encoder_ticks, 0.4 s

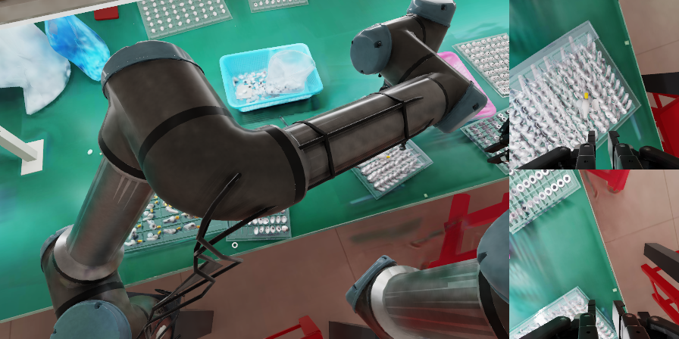R joints 45 -92 113 -101 -79 -135, 416 -459 173, 0 26 -97, -100 0 0, 22. L joints 36 -47 61 -93 -105 -143, 474 -242 110, -31 0 -95, -95 0 31, 17. Camera 69 16 765, 42 7 -90, 8 -100 -4
2564,1005,3334,899,1145,508,22,2455,1512,2745,986,859,423,17

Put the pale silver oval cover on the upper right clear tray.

done
